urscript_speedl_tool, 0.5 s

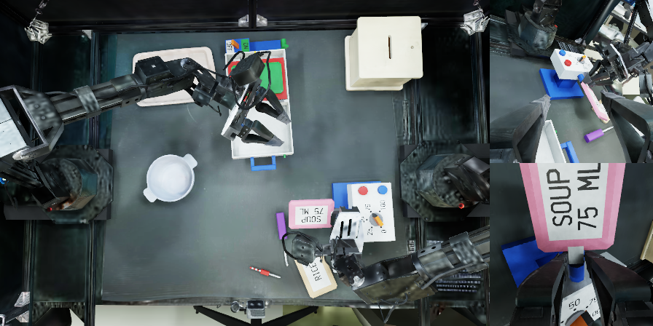R 194 764 -67, -1 88 48, -1 -48 88, 15. L 58 650 112, 87 20 -45, -30 -52 -80, 53. Camera 871, -2 100 7, 100 2 0

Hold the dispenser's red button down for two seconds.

speedl(in_tool([0.044, -0.014, 0.003, 0.06, -0.04, -0.16]), a=5) # right
rq_move(255) # right
speedl(in_tool([-0.084, -0.110, -0.237, 0.12, 0.56, -1.06]), a=5) # left
rq_move(38) # left
